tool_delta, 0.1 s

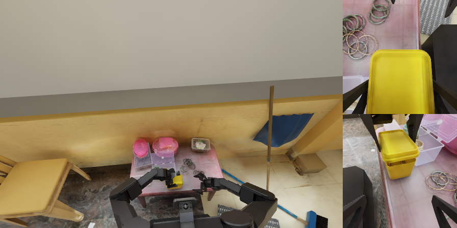R 155 1190 412, -88 43 19, 21 0 98, 99. L 7 1188 436, 59 81 5, 9 0 -100, 89. Camera 1280, -2 71 70, 100 2 0

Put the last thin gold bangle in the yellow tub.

R500500500500500500501 L500501500498500502459
